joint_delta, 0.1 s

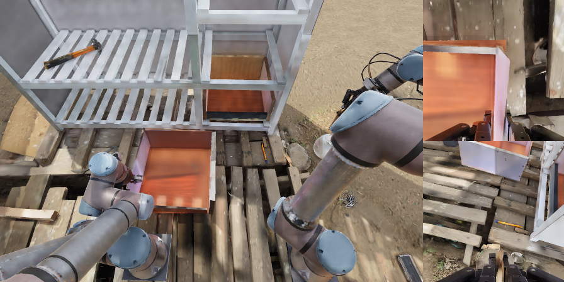R joints 48 -71 81 -75 -69 28, 531 -480 369, -6 52 -85, 96 27 9, 10. L joints 81 -114 158 -147 -84 -8, 290 426 186, 25 7 -97, 0 100 7, 20. Camera -109 36 1076, 57 4 -82, 3 -100 -3

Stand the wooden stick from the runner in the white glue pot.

R430654385596606548490 L500500500500500500480
